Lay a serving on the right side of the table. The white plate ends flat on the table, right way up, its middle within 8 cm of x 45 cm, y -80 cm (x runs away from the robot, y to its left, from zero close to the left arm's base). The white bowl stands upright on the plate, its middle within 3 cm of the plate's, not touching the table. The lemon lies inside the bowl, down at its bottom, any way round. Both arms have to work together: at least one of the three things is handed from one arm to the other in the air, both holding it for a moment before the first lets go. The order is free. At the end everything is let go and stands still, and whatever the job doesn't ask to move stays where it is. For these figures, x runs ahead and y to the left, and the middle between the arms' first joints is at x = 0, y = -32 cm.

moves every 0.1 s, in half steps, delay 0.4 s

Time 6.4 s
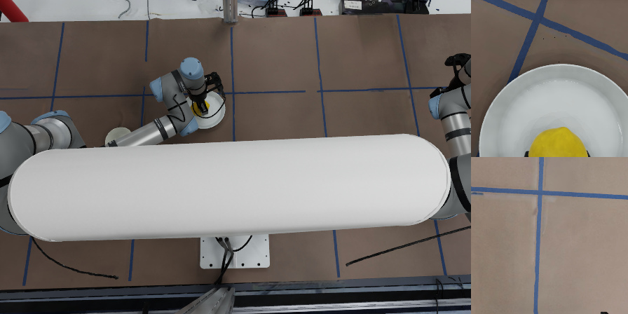C573 R696820404505600495600495507088 L460854417499600499540500408055

L496460504
L496466504
L496462504
L496460504
L496466504
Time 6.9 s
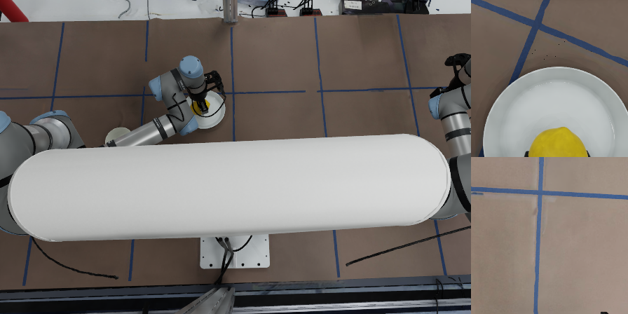C573 R696820404505600495600495507088 L461850417500600500540500408055

L496462504
L498460504
L498466504
L498462504
L498458504
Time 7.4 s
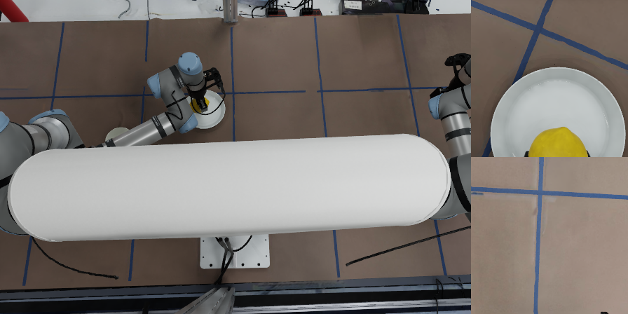C573 R696820404505600495600495507088 L460845417500600500540500408055

L498464504
L500460504
L500458504
L500464504
L500472504
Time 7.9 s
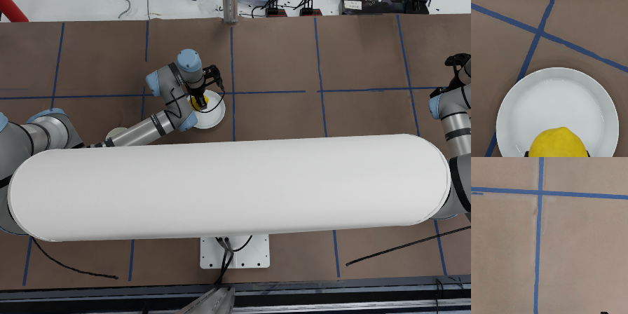C573 R696820404505600495600495507088 L460840417500600500540500408055

L498482504
L498488502
L498492502
L498494502
L498496504
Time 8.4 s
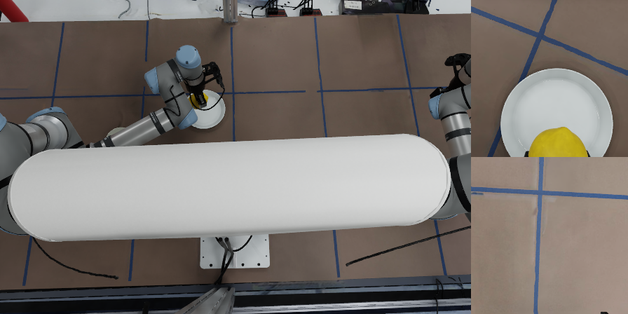C573 R696820404505600495600495507088 L460835417500600500540500408055

L498496504
L498496504
L498496504
L498498502
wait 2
L484502496498496502490
L445510484496486502490
L387518463494468504490
L322526435490448506490
L265524405488430508490
L301518416490440506490
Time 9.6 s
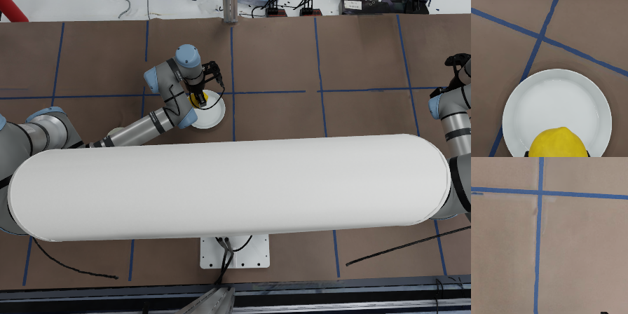C573 R696820404505600495600495507088 L460834417500600500540500409055

L277508393488430508490
L260494371488422510490
L309490394490436508490
L294478374488430510490
L300464362488426510490
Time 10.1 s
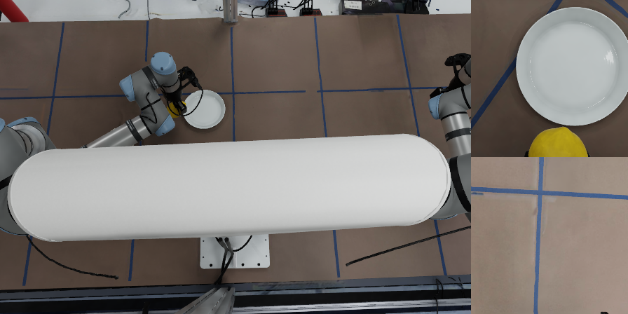C573 R696820404505600495600495507088 L435838408498600495562497422055

L303454354488424510490
L324448359490430510490
L366454386492444508490
L414466423496462506490
L451478453498478504490
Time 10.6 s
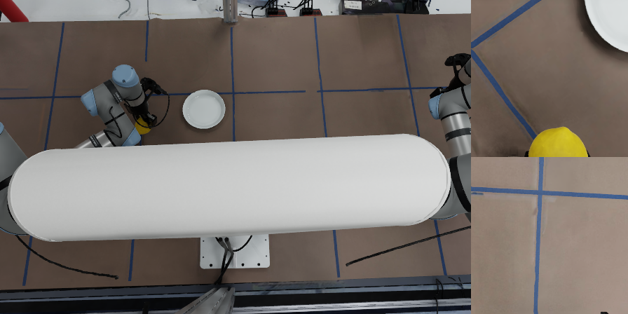C573 R696820404505600495600495507088 L403836390496599488586497449055

L475488475498488502490
L488494488
L494498494
L496500498
hold
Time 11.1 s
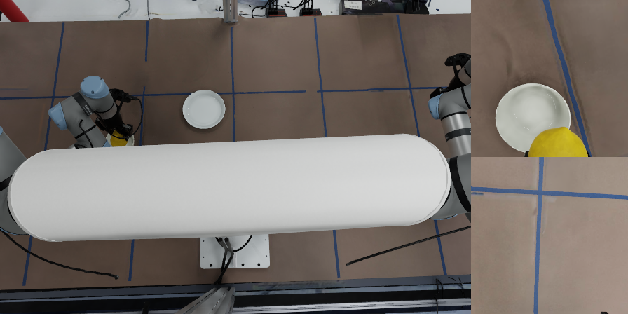C573 R696820404505600495600495507088 L385830375496599483597500474055

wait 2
R496502504
R486504516502500498500
R469510535
R448516560506500496500
R423522584510500496500
R393530605514500496500
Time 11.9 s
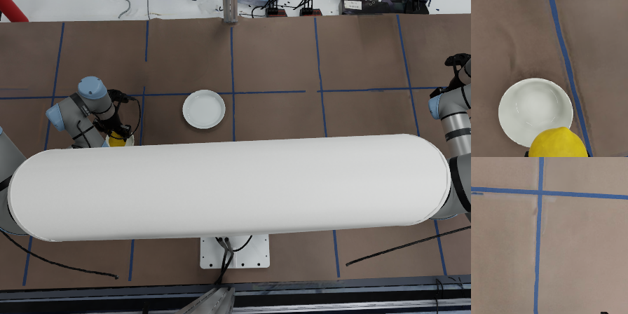C573 R696820404505600495600495507088 L384829374496598483597500476055

R360538622518500495500
R324548635520502497500
R288556643522502501500
R327546609518502503500
R297552606518502507500
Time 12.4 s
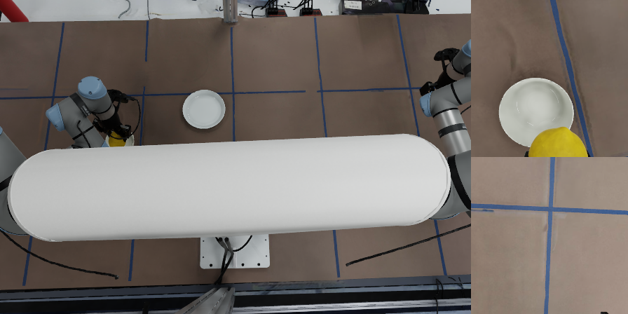C573 R687822414507600498600493507088 L384829374496598483597500476055

R265556599520504513500
R306546578516502512500
R264552575519504517500
R226558564519504523500
R273548547515504520500
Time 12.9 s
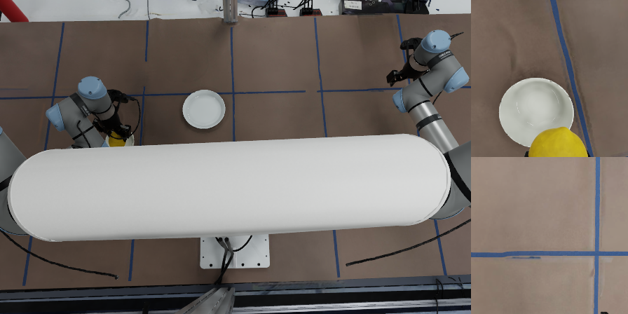C573 R660830432507599508600493505088 L384830374496598483597500476055

R229552536515506526500
R297538522509504520500
R250542510509506528500
R206546493507508536500
R256536490505508530500
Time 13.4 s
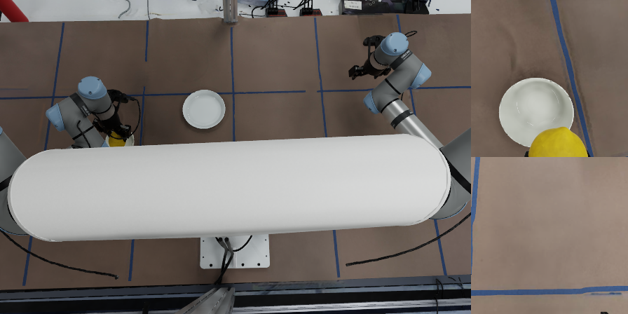C573 R625838443498598517600501503088 L384830374496598483597500476055

R215536469503510538500
R289526470503506528500
R250526452499508536500
R220522429495510542500
R270516439495508534500
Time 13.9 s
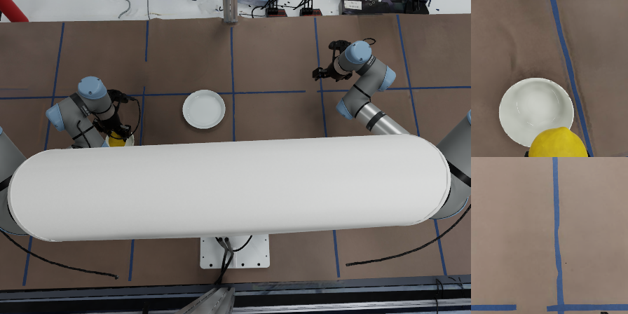C573 R587844445485596522599515500088 L384830374496598483597500476055

R245512418493510540500
R239506402489510542500
R293502418491508534500
R285496405487510536500
R291492396485510536500
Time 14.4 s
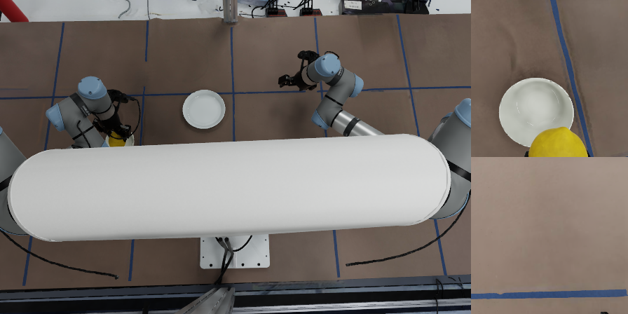C573 R550848437468592523594533496088 L384830374496598483597500476055

R293488390483510537500
R307484390481508535500
R337484403483506531500
R380486426487504522500
R422490452490504514500
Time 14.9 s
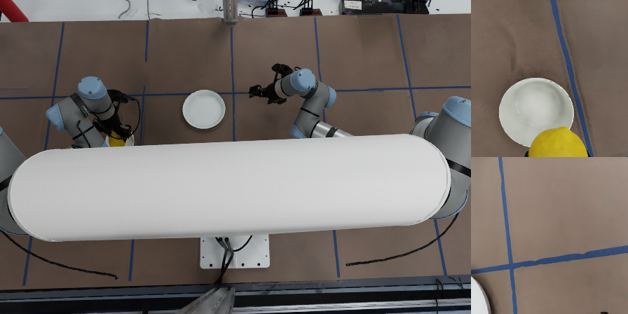C573 R516848424452586520586550489088 L384830374496598483597500476055

R455494471494502508500
R476496487
R488498494
R494498498
R496498498
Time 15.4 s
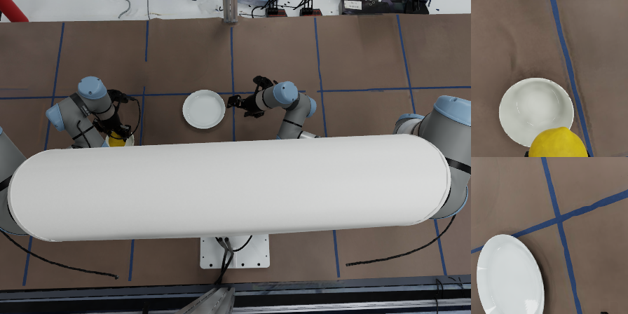C573 R494846410441579515577561481088 L384830374496598483597500476055

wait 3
R496500500 L498504502502500500490
R494502500 L496508504504500500490
R492504502500500500490 L494518510508500498490
R490508504500500500490 L488528512510500498490
R488512506500500500480 L484534516514500498490
R484516506502500500480 L485538518514500498490
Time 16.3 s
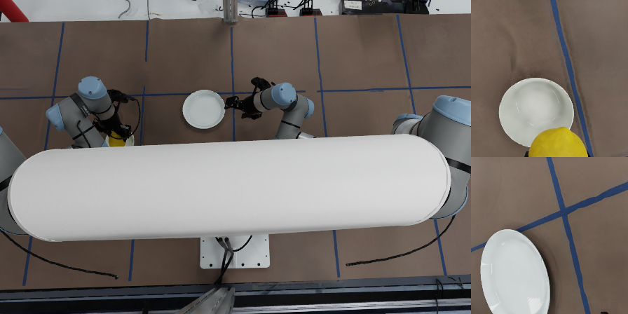C573 R492846410440579515577561481088 L384829374496598483597500476055

R482518507502500500478 L483540519516500498490
R482518507500500500479 L483542521516500498490
R482518509500500500478 L483542521516500496490
R482518509500500500479 L483542521516500496490
R482518509500500500479 L484544516512500498490
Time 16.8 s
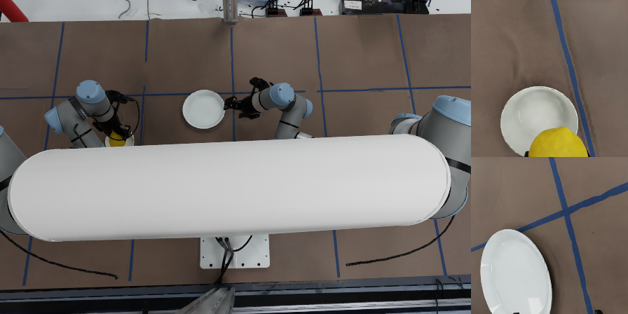C573 R491847410440579515577561481074 L382833376497599489597500475055

R482518509500500500481 L486544514510500498490
R486516506500500500489 L488534508508498498490
R486514506500500500484 L492534506
R486514504500500500491 L492532502
R488512504500500500493 L494530500
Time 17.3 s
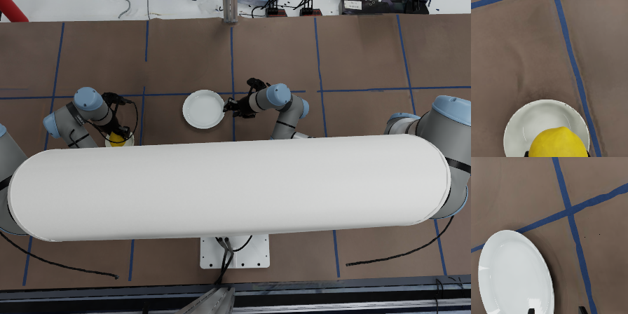C573 R488850411440579515577561481048 L380839379500600497597500475055

R488512504500500500489 L496532500
R490512504500500500495 L496530498
R490512504 L496530498
R490510504 L498526500
R492510502 L500524500
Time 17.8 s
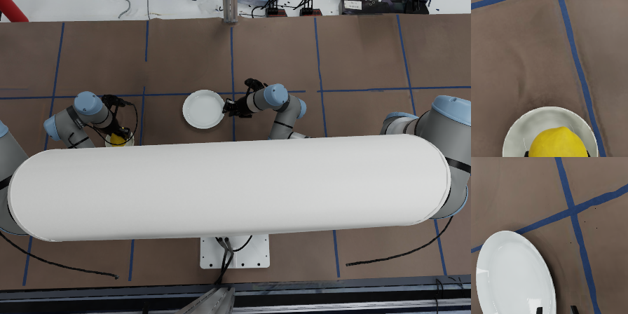C573 R486852412440579515577561481031 L380843381501600500597499476055

R492510502 L500522500
R494508502 L500520500
R494508502 L500520498
R494508502 L498518498
R494506502 L498516498
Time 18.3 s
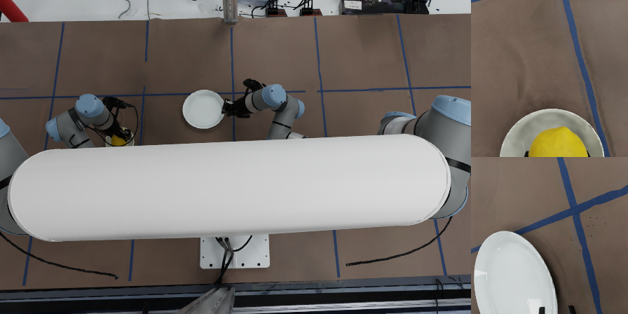C573 R485854412440579514577561481027 L379847381501600500597500476055

R496506502 L498514500
R496504502 L498512500
R496504502 L500512500
R496504502 L500512500
R496504502 L500512498
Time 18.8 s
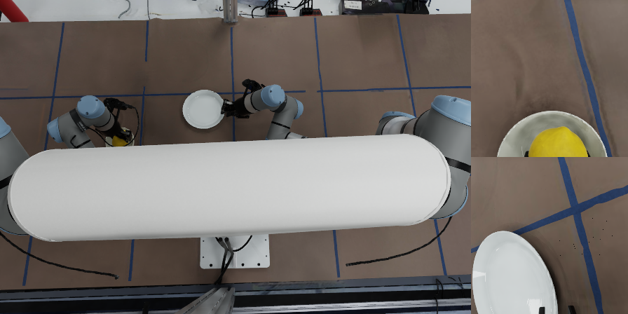C573 R484855412440579514577561481027 L379850380501600500597500476055

R496504502 L500512498
R496504502 L500512498
R496504502 L498512500
R496504500 L498510500
R496504500 L498510500
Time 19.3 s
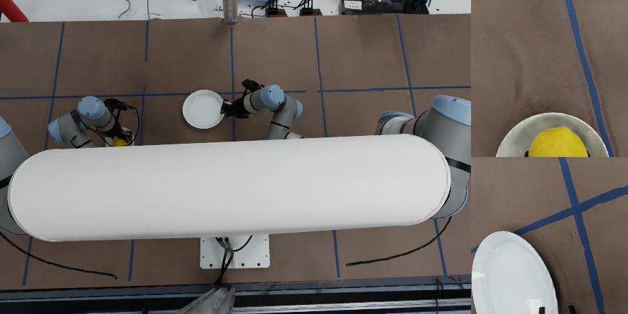C573 R483855413440579514577561481027 L379851381501600500597500476055

R496504500 L500510500
R498504502 L500510498
R498504502 L500510498
L500508498
L500506498
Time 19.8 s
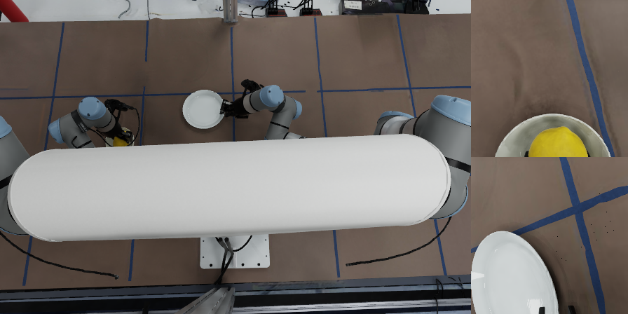C573 R483856413440579514577561481027 L379852381501600500597500476055

L498504500
hold
hold
hold
hold
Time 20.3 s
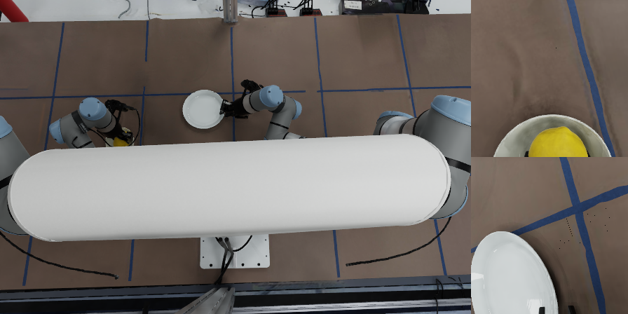C573 R483856413440579515577561481027 L379853380500600500597500476055

R498504500500500500493 L500500500500500500514
R496508498500500500493 L500498500500500500513
R494510498500500500473 L500498500500502500513
R494510500500500500473 L500498500500502500513
R494508500500500500480 L500498500500500500508
R496506500500500500480
R498504500500500500493
R500504500500500500495
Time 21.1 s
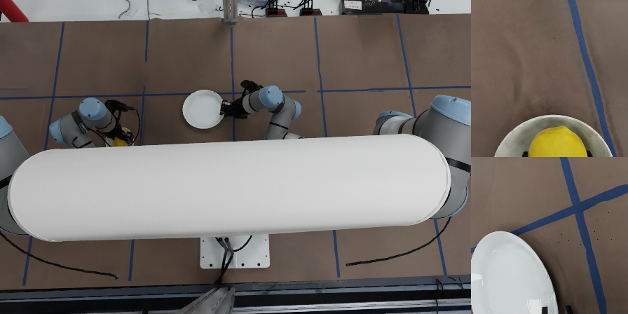C573 R482857413440579515577561481021 L379853380500600500597500476064

R502500500500500500495 L500492500
R502496500500500500495 L500486500
R502486498 L500476500
R502478498 L500466500
R502468498 L498460498
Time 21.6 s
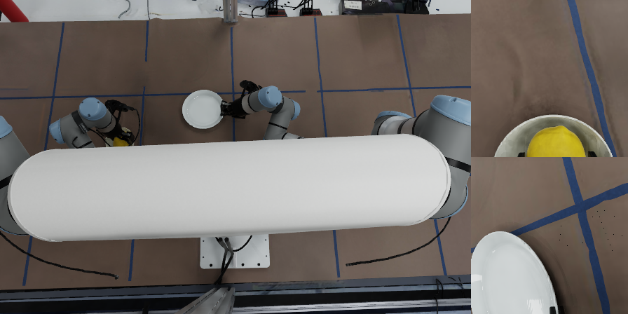C573 R481858413440579515576562481005 L379853380500600500597500476068

R504464500 L498456498
R504460502 L496454500
R504460504 L494456500500502498500
R504458504 L486458502498502494489
R504458504 L480460505498500488489
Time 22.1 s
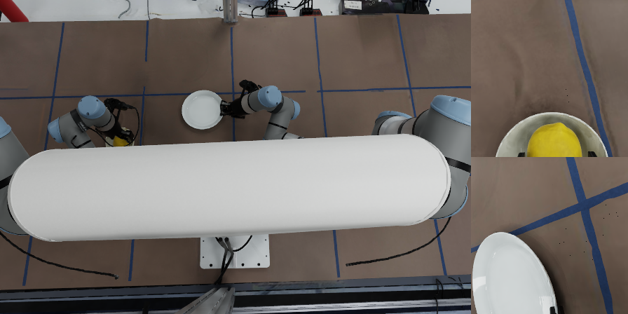C573 R481856413440579515576562481004 L379850381500600500597500476068

R504456504 L474464505496500484480
R504456502 L470464507495500482481
R504456502 L468468507495500480482
R504456502 L464468507495500480483
R504458502 L464468507495500478482
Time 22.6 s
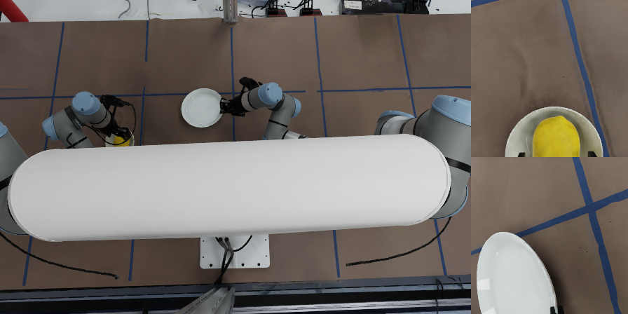C573 R481850413440579515576562481004 L378843381503600499597497476063

R504458504 L464468507493500478483
R504466504 L472476505496500484490
R504476504 L480484503498500488491
R504484502 L488492500498500494500
R504490502 L492496500
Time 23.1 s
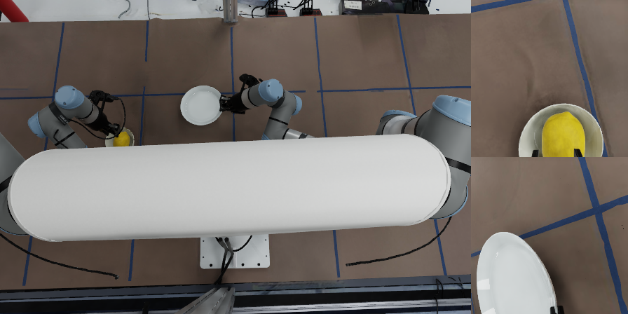C573 R481844413440579515576562481004 L374838382513599497596487476040

R504494502 L494500500
R504496502 L496500500
R504496502
R504496502
R502496502
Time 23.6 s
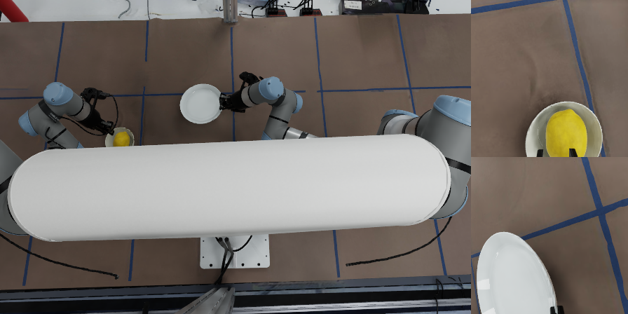C573 R481841413440579515576562481004 L371836383519598495595481477030

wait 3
R516504506
R563514518500504500497
R633528534500506498497
R718538549500510498497
R693532542500510498497
R759534544500512500497
R699524530500510500497
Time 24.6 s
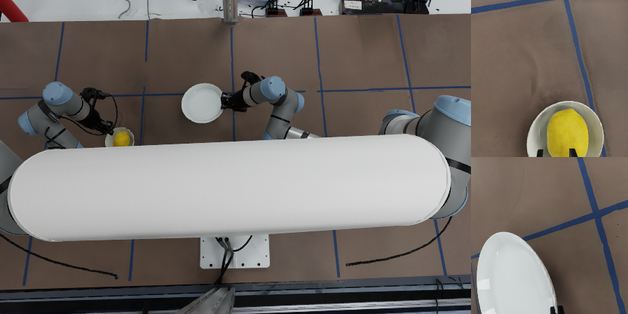C573 R484841414440579515576562481004 L371836383519598495595480477030

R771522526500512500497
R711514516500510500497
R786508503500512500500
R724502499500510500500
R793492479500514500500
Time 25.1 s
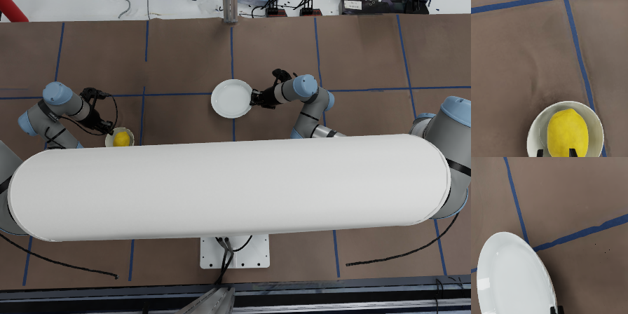C573 R516847420442579518576561477003 L371836383519598495595480477030

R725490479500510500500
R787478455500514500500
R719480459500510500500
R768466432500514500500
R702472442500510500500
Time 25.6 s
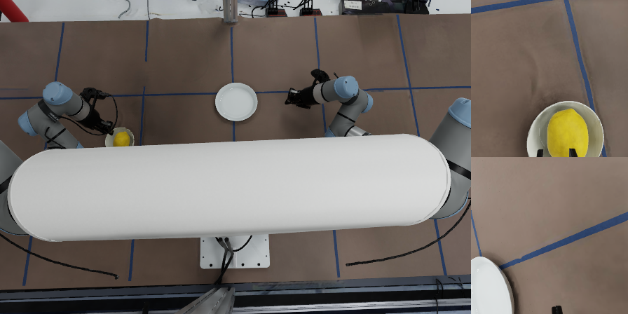C573 R553848421443579522574561472001 L371836383519598495595480477030

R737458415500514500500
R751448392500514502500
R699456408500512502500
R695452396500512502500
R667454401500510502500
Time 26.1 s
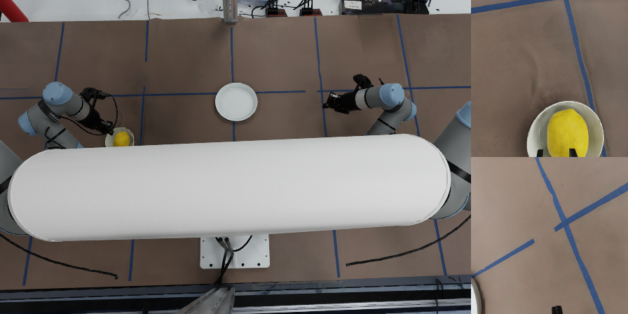C573 R591844414444579525572561468001 L371836383519598495595480477030

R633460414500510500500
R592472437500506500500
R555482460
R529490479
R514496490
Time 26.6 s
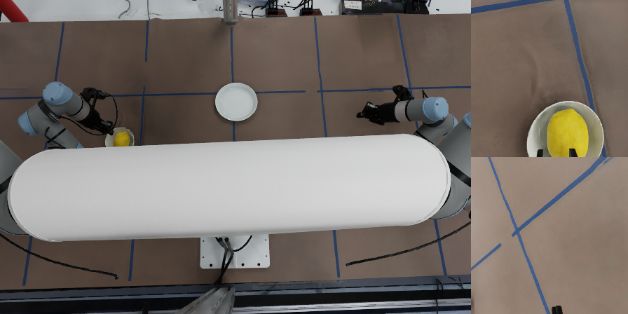C573 R621837400446579529570562464001 L371836383519598495595480477030

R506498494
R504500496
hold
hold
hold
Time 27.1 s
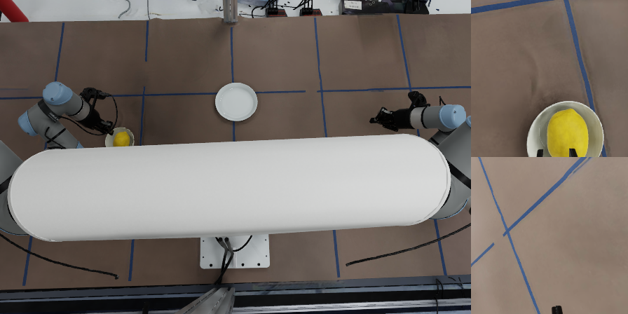C573 R630834394446579530569562462001 L371836383519598495595480477030

R480506513
R425522548
R339544593
R234566632
R263558611
R316544580
R258548575
R176550568
R216542555
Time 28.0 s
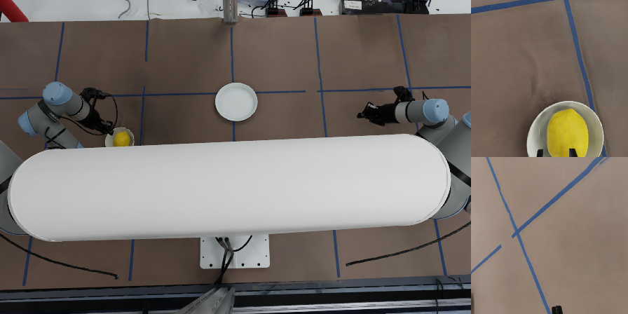C573 R615838403446579530569562462001 L371836383519598495595480477030

R277530535
R236524516
R196518497
R242514492
R233506478
